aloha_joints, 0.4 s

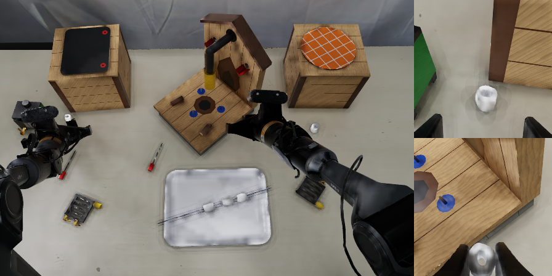R joints 26 107 -59 -14 4 37, 424 -95 110, 66 27 -70, 15 -96 -22, 17. L joints 12 111 -45 -2 -22 0, 442 392 55, 76 18 -62, 22 -97 0, 50. Camera 4 6 852, 45 0 -89, 0 -100 -1
[0.205, 1.930, -0.787, -0.038, -0.383, 0.008, 0.51, 0.461, 1.861, -1.031, -0.247, 0.064, 0.647, 0.17]

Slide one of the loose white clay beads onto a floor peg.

[0.205, 1.930, -0.787, -0.038, -0.383, 0.008, 0.51, 0.666, 2.117, -1.419, -1.001, 0.436, 1.411, 0.12]
